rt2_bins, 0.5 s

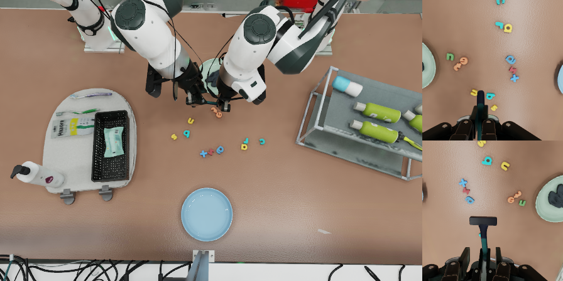R 489 -2 325, 1 38 -93, -100 1 0, 38. L 489 53 279, -1 -18 -98, 100 -1 -1, 9. Camera 882 21 1035, -33 0 -95, 0 100 1

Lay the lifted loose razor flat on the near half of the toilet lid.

0 128 128 128 128 128 128 146 128 128 128 128 128 128 255
